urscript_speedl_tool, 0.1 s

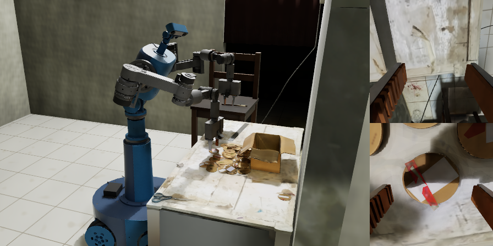R 157 806 1844, 0 100 0, -55 0 -84, 67. L 283 693 2267, 0 100 0, -89 0 45, 47. Base. Head -23 60. Camera 841, 0 34 94, 100 0 0

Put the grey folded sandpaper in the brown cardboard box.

speedl(in_tool([-0.027, 0.088, -0.085, 0.02, -0.02, 0.26]), a=5) # right
rq_move(0) # right
speedl(in_tool([-0.003, 0.003, 0.000, 0.00, 0.00, 0.00]), a=5) # left
rq_move(81) # left
set_base([0.000, 0.000, 0.00])
set_head([0.00, 0.00])
